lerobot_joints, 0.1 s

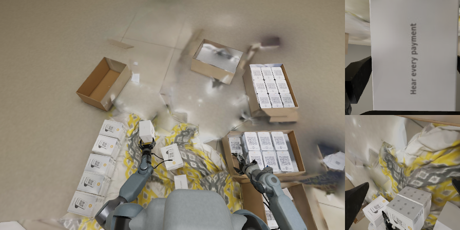R joints -115 33 59 124 152 -10 40, 343 -316 318, 53 34 -78, -75 -23 -62, 101. L joints 66 -60 3 -77 137 14 27, 531 288 131, 92 12 -38, -16 98 -10, 90. Camera 76 53 1488, 44 3 -90, 5 -100 -1
{"right_j1.pos": -115.2, "right_j2.pos": 33.1, "right_j3.pos": 58.7, "right_j4.pos": 123.9, "right_j5.pos": 152.1, "right_j6.pos": -9.8, "right_j7.pos": 40.2, "right_grip.pos": 100, "left_j1.pos": 65.7, "left_j2.pos": -60.0, "left_j3.pos": 3.3, "left_j4.pos": -76.5, "left_j5.pos": 136.7, "left_j6.pos": 14.0, "left_j7.pos": 27.2, "left_grip.pos": 89}

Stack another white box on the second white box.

{"right_j1.pos": -115.2, "right_j2.pos": 33.1, "right_j3.pos": 58.7, "right_j4.pos": 123.9, "right_j5.pos": 152.1, "right_j6.pos": -9.8, "right_j7.pos": 40.2, "right_grip.pos": 100, "left_j1.pos": 67.1, "left_j2.pos": -51.0, "left_j3.pos": -1.6, "left_j4.pos": -85.1, "left_j5.pos": 122.2, "left_j6.pos": 8.4, "left_j7.pos": 11.8, "left_grip.pos": 79}
